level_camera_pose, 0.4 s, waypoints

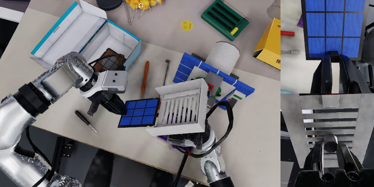R 104 577 112, -55 -74 39, -22 -32 -92, 18. L -49 622 136, 59 70 -40, -22 -33 -92, 12. Camera 807, 0 96 28, 100 0 0
R526644278445426539478468408018 L488655284559570460478467408012

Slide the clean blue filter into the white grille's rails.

R526644278446426539478468408000 L490656283559570460478467408000
